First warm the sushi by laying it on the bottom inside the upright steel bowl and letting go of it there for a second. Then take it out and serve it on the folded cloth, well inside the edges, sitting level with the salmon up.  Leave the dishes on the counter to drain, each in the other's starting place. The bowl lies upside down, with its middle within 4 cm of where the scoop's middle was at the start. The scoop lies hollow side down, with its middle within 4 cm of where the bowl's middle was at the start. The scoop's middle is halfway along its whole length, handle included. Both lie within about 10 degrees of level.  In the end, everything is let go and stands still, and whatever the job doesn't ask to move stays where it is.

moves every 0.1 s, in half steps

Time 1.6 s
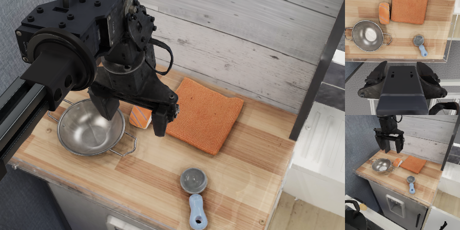C557 R489610322506600502408504539056

R499516516494498502500
R500530528490500503500
R498546554490498499490
R497554570494496496490
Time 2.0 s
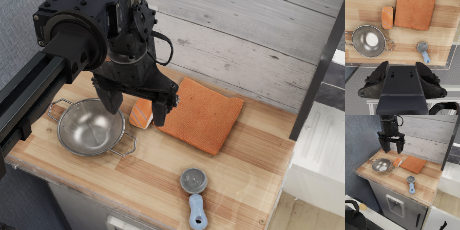C557 R489616329506600497406506534050

R497558578498498494494
R497560578501502492500
R497562574503502492500
R497568568500502494500
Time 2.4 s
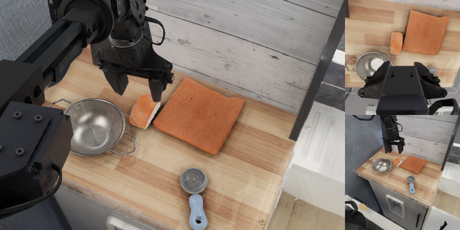C557 R488629345511599499406511532047

R501562542494504498500
R503556520490504499500
R504528506496506500500
R502508500
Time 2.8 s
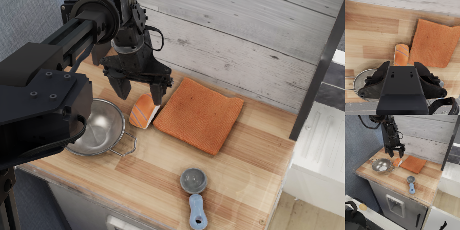C557 R488638350512599495406513531047

R502496498
R502496498
R502494500
R502494500
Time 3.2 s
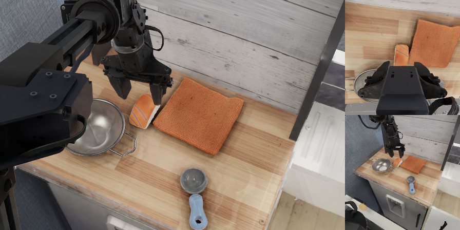C557 R488638350512599495406513532047

R502496498
hold
hold
R502528496
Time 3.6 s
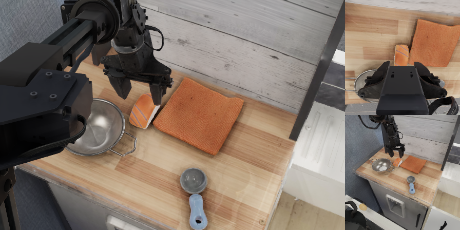C557 R488638350512599496406513533047

R506558496
R502560494
R501554492
R502528496498502500468
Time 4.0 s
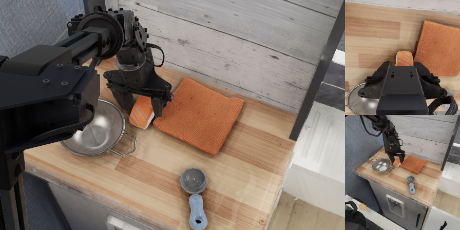C557 R488647350512599497406512533040

R500512496498502500468
R502504498498500500481
R500504498498500500486
R500504498498500500486
R500504498498500500486
R502502498
R500504498
R500502498
hold
R500476498
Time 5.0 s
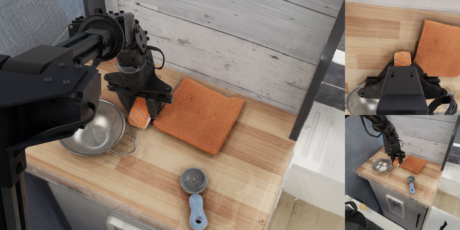C557 R488648350512599496407513534030

R500452500
R477430490
R457412485506498500490
R430442469506498500490
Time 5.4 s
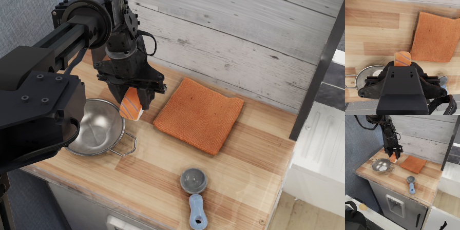C557 R484637347513599494407514535030

R409480458
R422506463
R445516478504496502490
R473508490
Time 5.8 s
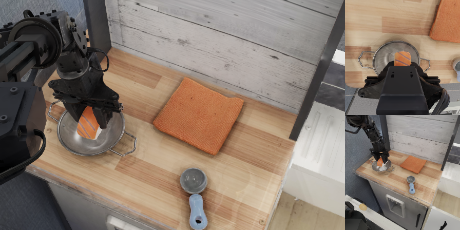C557 R472639340513599493407514534030

R488498495
R496494502
R496494502
R496492502
R494492502
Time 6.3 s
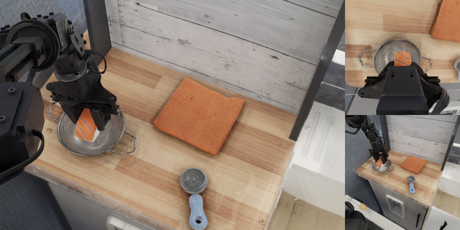C557 R471639340513599494407514533030

R496494502
hold
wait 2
R498524498
R498548498
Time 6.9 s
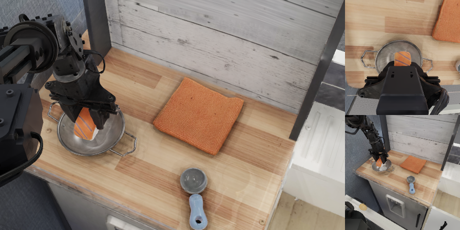C557 R471640340512599497407512534030

R498550496
R498546494
R500526498498500500514
R500512498498500500512
